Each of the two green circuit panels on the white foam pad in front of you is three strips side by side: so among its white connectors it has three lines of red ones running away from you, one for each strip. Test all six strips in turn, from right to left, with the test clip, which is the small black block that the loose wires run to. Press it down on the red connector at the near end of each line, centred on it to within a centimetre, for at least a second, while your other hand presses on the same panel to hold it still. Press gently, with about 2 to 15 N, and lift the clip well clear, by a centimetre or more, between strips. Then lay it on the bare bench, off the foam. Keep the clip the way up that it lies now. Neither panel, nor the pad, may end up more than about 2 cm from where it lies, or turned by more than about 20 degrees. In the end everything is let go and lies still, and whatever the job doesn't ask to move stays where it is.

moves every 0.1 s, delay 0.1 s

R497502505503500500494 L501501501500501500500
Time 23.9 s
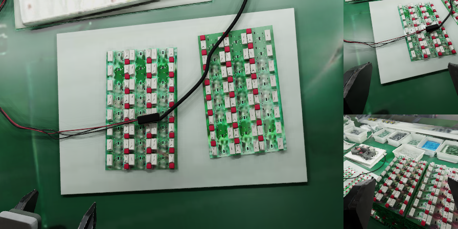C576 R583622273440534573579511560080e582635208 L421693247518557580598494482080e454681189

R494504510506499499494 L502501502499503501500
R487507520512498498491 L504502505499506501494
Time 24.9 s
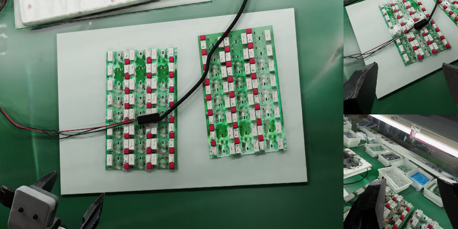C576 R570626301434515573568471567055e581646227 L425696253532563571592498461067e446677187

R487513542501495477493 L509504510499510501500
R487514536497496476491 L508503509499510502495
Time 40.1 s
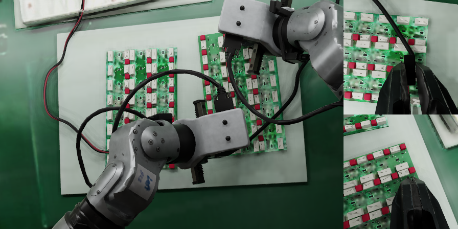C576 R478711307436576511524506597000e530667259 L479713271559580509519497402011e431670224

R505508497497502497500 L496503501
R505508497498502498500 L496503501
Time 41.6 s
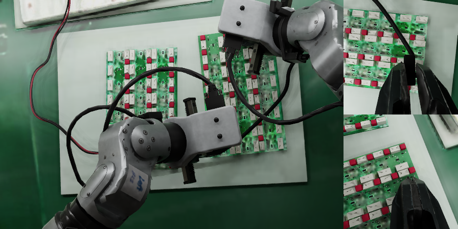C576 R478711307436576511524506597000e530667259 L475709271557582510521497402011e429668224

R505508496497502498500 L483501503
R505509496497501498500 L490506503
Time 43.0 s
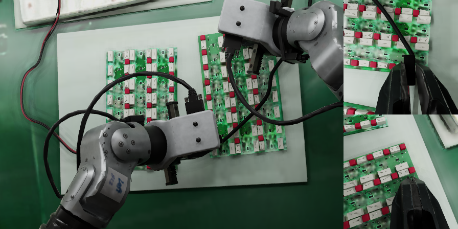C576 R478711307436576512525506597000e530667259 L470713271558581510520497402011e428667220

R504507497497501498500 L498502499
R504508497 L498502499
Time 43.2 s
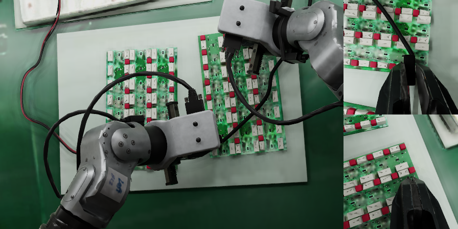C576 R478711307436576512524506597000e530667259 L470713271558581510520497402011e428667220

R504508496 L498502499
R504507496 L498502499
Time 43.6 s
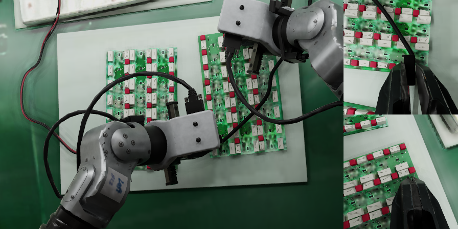C576 R478711307436576511524506597000e530667259 L470713271558581510520497402011e428667220

R504507496 L498502499
R504507497 L498502499
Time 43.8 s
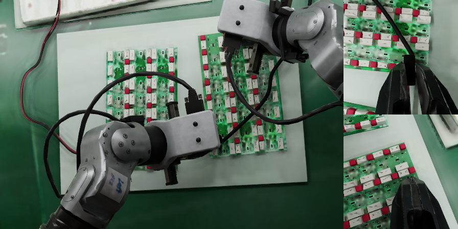C576 R478711307436576511525506597000e530667259 L470713271558581510520497402011e428667220

R504507497 L498502499
R504508496 L498502499
R504507496 L498502499
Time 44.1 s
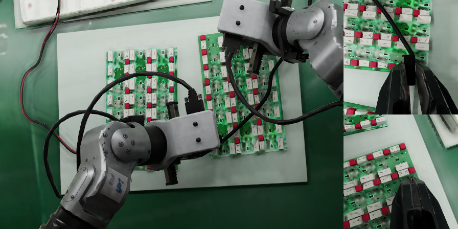C576 R478711307436576511524506597000e530667259 L470713271558581510520497402011e428667220

R501494495 L495490498
R498481494 L493477496
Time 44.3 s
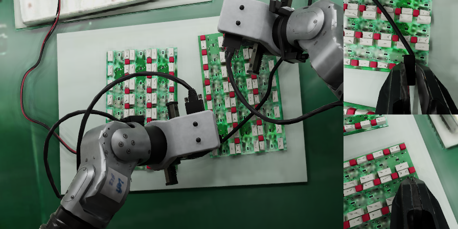C576 R478711307437577511525506597000e531667259 L469713271558581510520497402011e427667220

R482481488 L489478495
R463482485501499502500 L490483495501498498490
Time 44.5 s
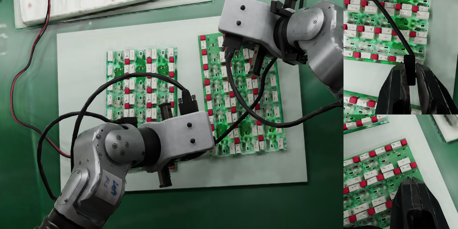C576 R479709306439579511527508596000e531668258 L467710270556582510522497402011e426665219

R452489481502498502500 L488492494500497499490
R452491483503498502500 L487492496501498499490
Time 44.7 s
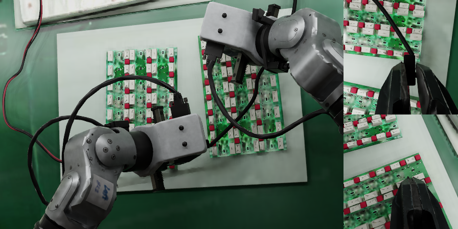C576 R472708302438578509527510596000e528668258 L465709268557582510523496403011e425663218

R454497484503499501500 L487494497502498499490
R454502483 L486496496502498499490
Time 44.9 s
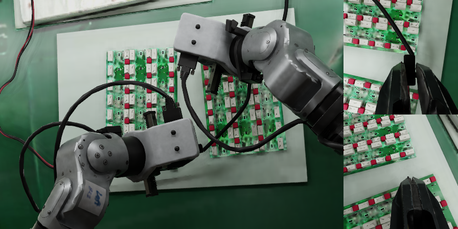C576 R463706299437577510526509596000e523668257 L463708267557582510524496403011e424662215

R463503488 L486498497502497499490
R470502491 L486498498502497499490
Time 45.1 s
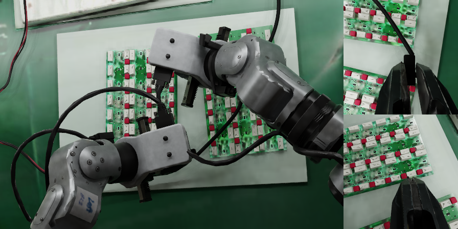C576 R456707295438578509525509596000e517666255 L461709265557582511525496403011e423661213

R484503496 L487499498501497499490
R491505499 L487499499
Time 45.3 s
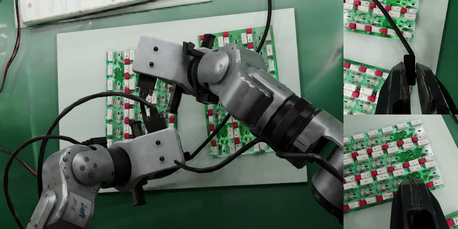C576 R452709294438578510526508596000e513664255 L458709264557581512527496404011e423660211

R497504499502499502500 L492503501
R500504499 L495508501
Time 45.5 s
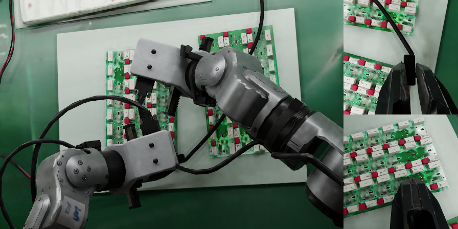C576 R452710294439578511527508596000e512664254 L457709263557581513528496404011e422660210

R501504498502498503500 L497510500
R505508497 L496510497
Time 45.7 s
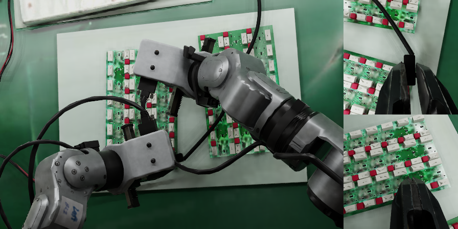C576 R452711294438577511526508596000e513665254 L456711264557581514528496404011e423660210

R504508497 L496508496
R504506497 L496507496
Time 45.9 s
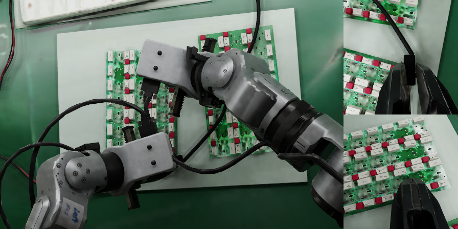C576 R452711294435575511525508596000e514666254 L455713263557581514528496404011e423661210

R504507498 L497504498
R503506497 L498502499
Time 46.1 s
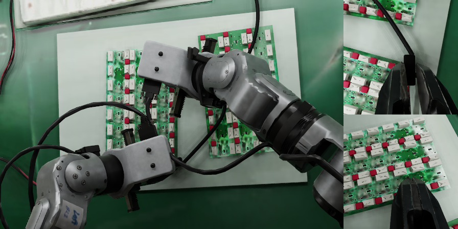C576 R452711294435575511525507597000e514666254 L455713262557581514528497404011e423661209

R504507498 L498502499
R504506498499500497500 L498502499
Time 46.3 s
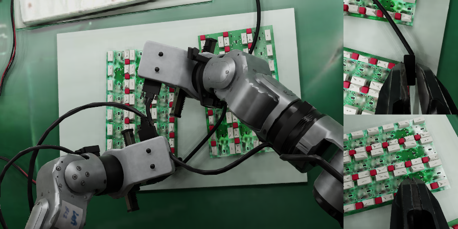C576 R452711294435575511525507597000e514666254 L455713262558581514527497404011e423661209

R504506498499500497500 L498502499
R504507497499500497500 L498502499
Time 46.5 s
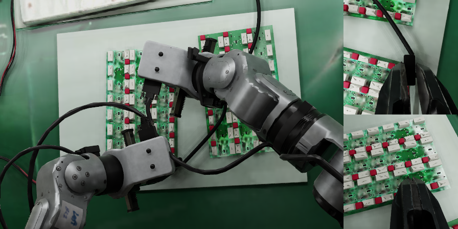C576 R452711294435575511525507597000e514666254 L455713262558581514527497404011e423661209

R504506498 L498502499
R503506498 L498501500
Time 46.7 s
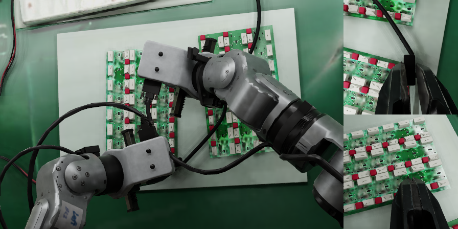C576 R452711294435575511525507597000e514666254 L455713262558581514527497404011e423661209

R504506498 L498501499
R504506497 L498501499
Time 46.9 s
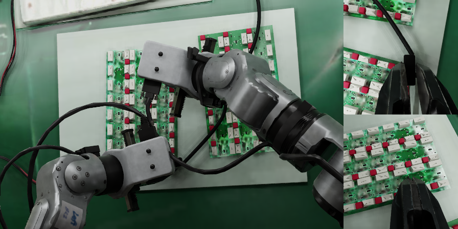C576 R452711294435575511524507597000e514666254 L455713262558581514527497404011e423661209

R504506497 L498501500
R504506498 L498502499
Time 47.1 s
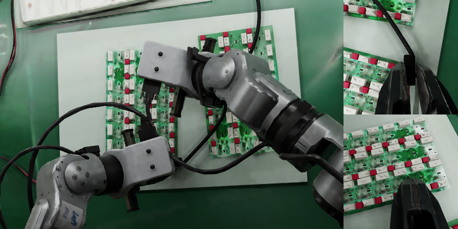C576 R452711294435575511525507597000e514666254 L455713262558581514527497404011e423661209

R504506498 L498502499
R503506498 L498501500
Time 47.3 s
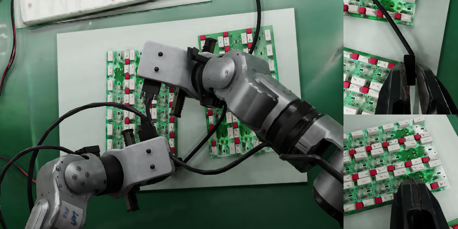C576 R452711294435575511525507597000e514666254 L455713262558581514527497404011e423661209

R503506498 L498501499
R504506498 L498501499
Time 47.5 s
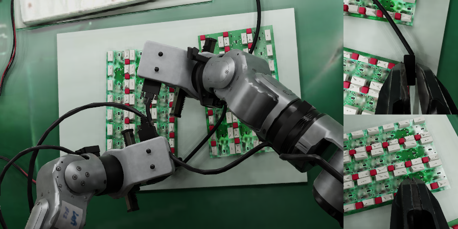C576 R452711294435575511524507597000e514666254 L455713262558581514527497404011e423661209

R503505498 L498501500
R503505498 L498501500
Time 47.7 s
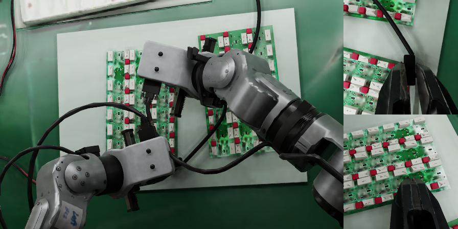C576 R452711294435575511524507597000e514666254 L455713262558581514527497404011e423661209

R503505498 L496489500
R503505498 L494477500
R503505498 L488477502
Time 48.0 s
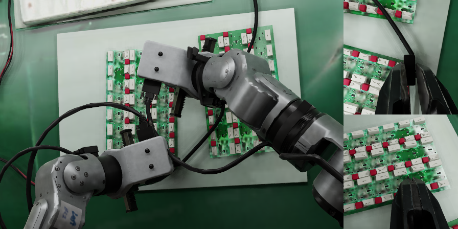C576 R452711294435575511524507597000e514666254 L454713262556582514528497404011e423660209

R503505498 L486483506
R503505498 L483494507
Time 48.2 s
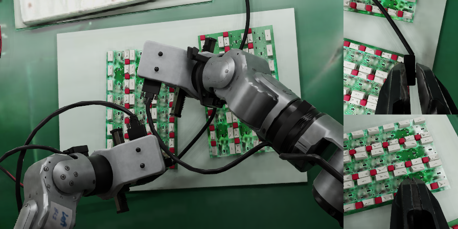C576 R452711294435575511524507597000e514666254 L452709262556582514529496404011e422657208

R503505498 L482500507
R503505498 L489504506
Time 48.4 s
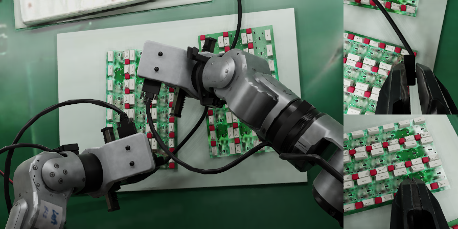C576 R452711294435575511524507597000e514666254 L449709263557581513529496404011e422657209

R503506498 L495508504
R503506498 L498509500
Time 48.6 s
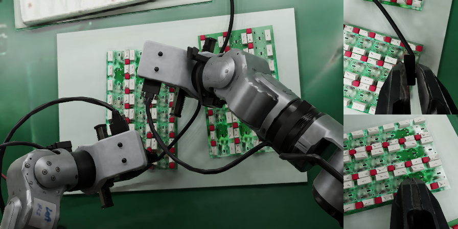C576 R452711294435575511524507597000e514666254 L447710264557581514529496405011e422658209

R503505498 L498508498
R503505498 L497506498
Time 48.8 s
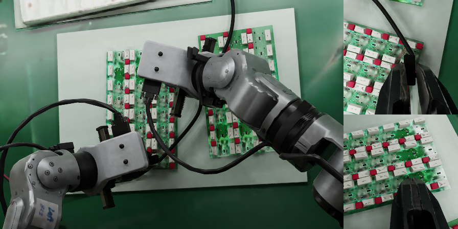C576 R452711294435575511524507597000e514666254 L447712263557581514529496404011e422659209

R503505498 L497506497
R503505498 L498503498
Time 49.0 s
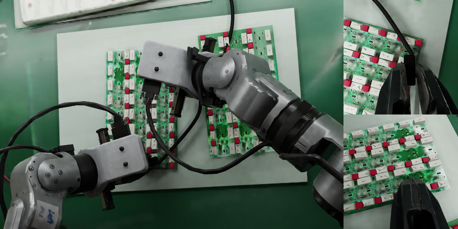C576 R452711294435575511524507597000e514666254 L447713263557581514529496404011e422659209

R503505498 L499502499
R503505498 L499502499
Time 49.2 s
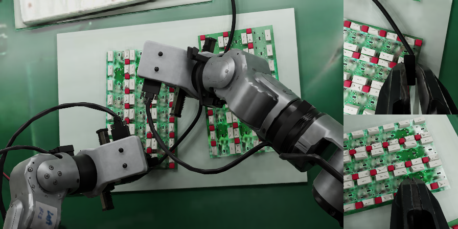C576 R452711294435575511524507597000e514666254 L447713263558581514528497404011e422659209

R503505498 L499501499
R503505498 L499501499
R503505498 L499501499
R503505498 L499501499
R503505498 L499501499
R503505498 L499501499
R503505498 L499501499
R503505498 L499501499
R503505498 L499502499
R503505498 L499502499
R503505498 L499501499
R503505498 L499501499
R503505498 L499501499
R503505498
R503505498 L499501499
R503505498 L497489499
R503505498 L495477500
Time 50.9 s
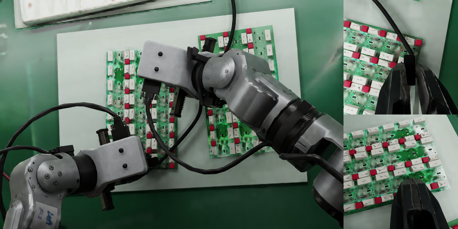C576 R452711294435575511524507597000e514666254 L446713263557581514528497404011e422659208

R503505498 L488477502
R503505498 L485482507
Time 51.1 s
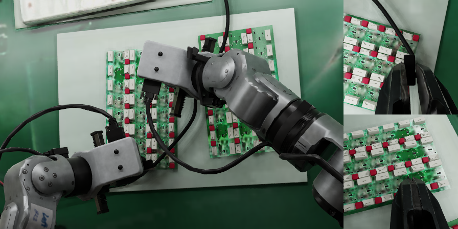C576 R452711294435575511524507597000e514666254 L445711262556582513529496404011e422657208

R503505498 L482494507
R503505498 L481498508
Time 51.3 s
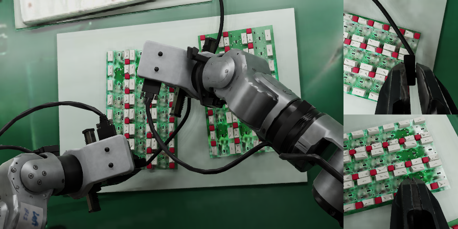C576 R452711294435575511524507597000e514666254 L442709262557581513529495404011e421656208

R503505498 L488504506
R503505498 L494509502
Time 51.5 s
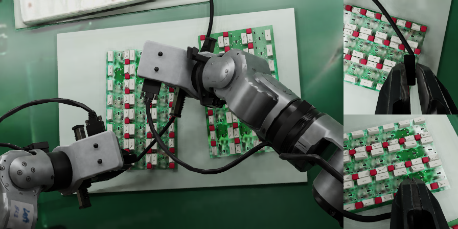C576 R452711294435575511524507597000e514666254 L439709264557581514529496404011e421657209

R503505498 L498510498
R503505498 L498507498
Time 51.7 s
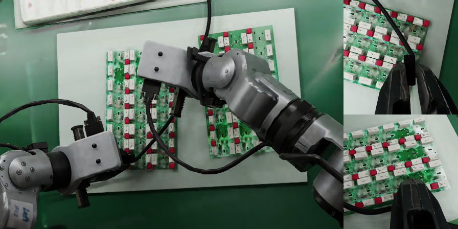C576 R452711294435575511524507597000e514666254 L439711263557581514529496404011e422658210

R503505498 L498505497
R503505498 L498506497
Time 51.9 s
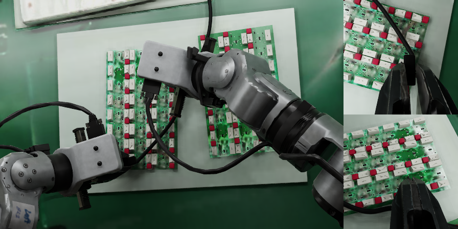C576 R452711294435575511524507597000e514666254 L438713263557581514529496404011e422659210

R503505498 L498503498
R503505498 L499502499
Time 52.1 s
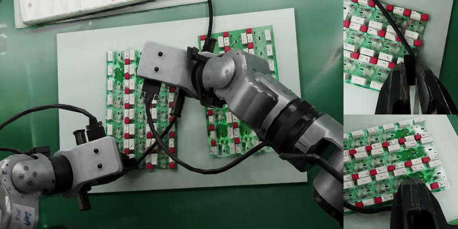C576 R452711294435575511524507597000e514666254 L438713262557581514528497404011e422659209

R503505498 L499502499
R503505498 L499501499
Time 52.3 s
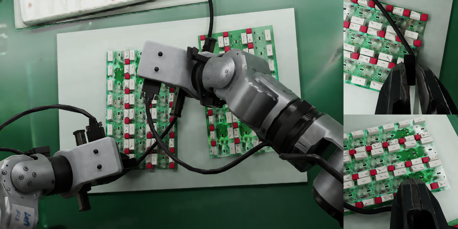C576 R452711294435575511524507597000e514666254 L438714262558581514528497404011e422659209

R503505498
R503505498
R503506498
R503505498
R503505498
R503505498
R503505498
R503505498
R503505498 L499501499
R503505498
R503505498
R503505498
R503505498
R503505498
R504496497 L496489499
R506487497 L493477498
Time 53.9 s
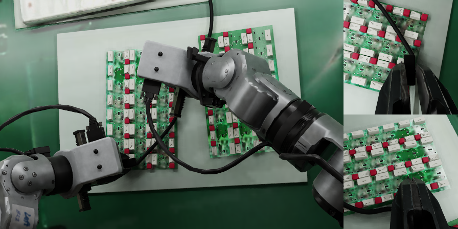C576 R452711294435575511525507597000e514666254 L438713262557581514528497404011e422659209

R514477494500500499514 L482477497500491500490
R519468494501499500512 L476480501503485499490
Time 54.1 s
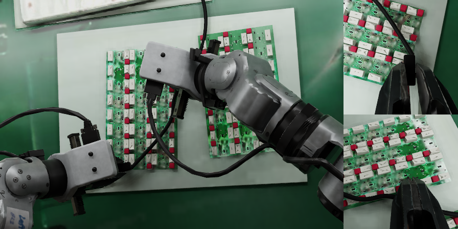C576 R455711293438578511527508596001e517668253 L436711260556582513529495405011e421657208

R520464490502498503521 L470487501503480499490
R523468490502498503513 L467488504503479500490
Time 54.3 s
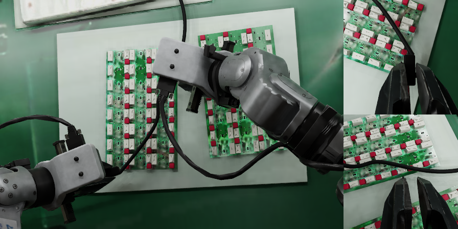C576 R460707293439579511528508596013e522670253 L432709259555582518538495408011e421654205

R519477490502498503519 L466490503503478500490
R512481492502498503513 L465491502503478500490
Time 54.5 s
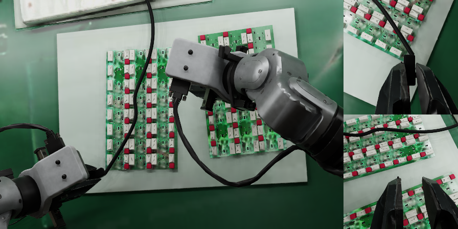C576 R465703292439578512528508596025e526672253 L426709258552582525549495413011e421652203

R503487494502498503508 L465492501503478500490
R499491497501498502500 L464492502503478501490
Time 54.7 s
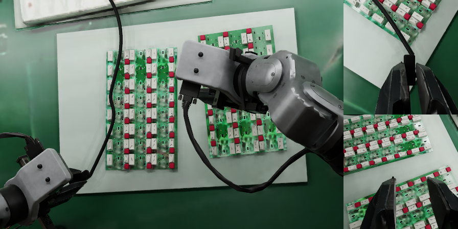C576 R468701291439578512527507596034e529673253 L420709256548582531560495420011e421651201

R496494499 L464494501502478501490
R496495500 L464496501502478500490e502505495
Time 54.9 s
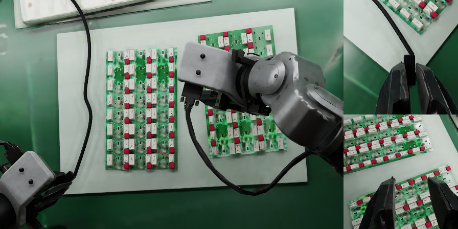C576 R468700290438578511527507596035e530673253 L414708256543582538570496429011e421651200

R496494501 L464499499502478500490e503508497
R496494501502499502500 L464501497501477500490
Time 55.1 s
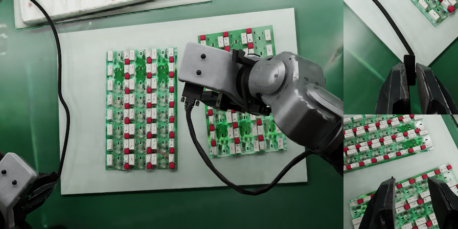C576 R468700290439578511527508596035e530673253 L409708255538581544579496438011e421652199

R496494501502499502500 L468499498501482501490
R496495501 L475498499501485501490
